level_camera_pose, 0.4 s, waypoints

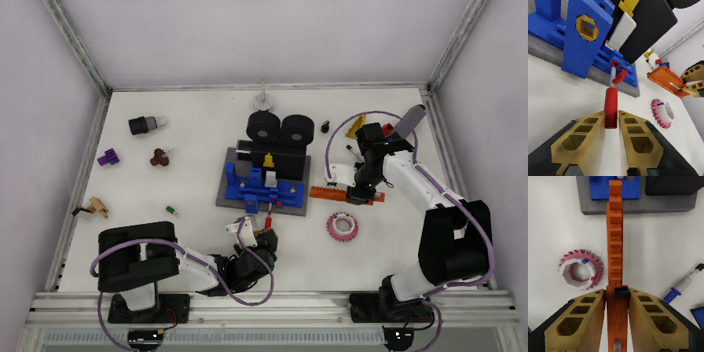R 221 874 444, -17 98 12, 20 -8 98, 25. L -9 920 348, 38 43 82, 82 -56 -8, 15. Camera 966, -2 87 49, 100 2 0
R555718361483598512520492598025 L498730337538543582582444492015

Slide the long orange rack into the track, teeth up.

R551722360480598507516496599000 L498730337538543582582444492000
